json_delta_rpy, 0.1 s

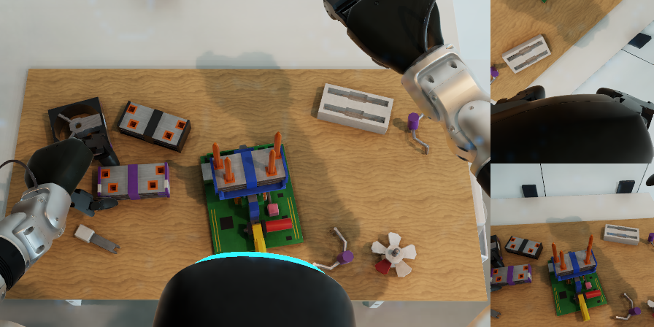R 424 -88 252, 39 25 -89, 46 78 42, 55, tips -32 50 137, -33 114 128, -56 40 57. L 297 224 26, 7 -49 -87, 99 11 2, 42, tips 4 58 133, 6 109 136, 43 42 57. Camera 0 0 859, 38 4 -92, 9 -100 -1

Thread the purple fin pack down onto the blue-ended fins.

{"right": {"position": {"x": -0.1, "y": -0.4, "z": -0.2}, "grip": 0.65}, "left": {"position": {"x": 0.3, "y": -0.1, "z": 5.7}, "grip": 0.00}}
